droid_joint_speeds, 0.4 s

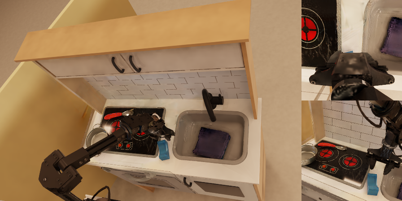R joints -31 11 20 8 55 -38, 277 -145 122, 7 9 -99, 5 -99 -9, 35. Camera 6 -499 914, 41 43 -80, 21 -90 -38

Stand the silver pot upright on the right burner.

[0.45, -0.15, 0.21, 0.02, 0.00, 0.22, 0.36]
